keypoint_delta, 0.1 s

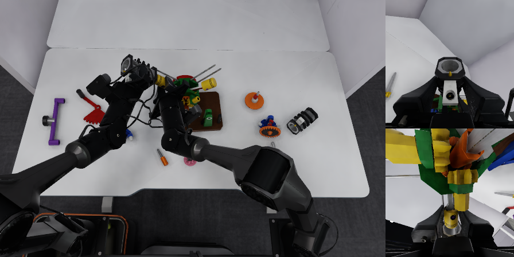R -75 674 430, -20 24 95, -67 67 -31, 32. L -151 599 416, 16 25 95, 71 -70 6, 54. Camera 849, 1 92 39, 100 -2 0

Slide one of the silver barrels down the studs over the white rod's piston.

R500500500496504499502497501 L504505501470528497529471502
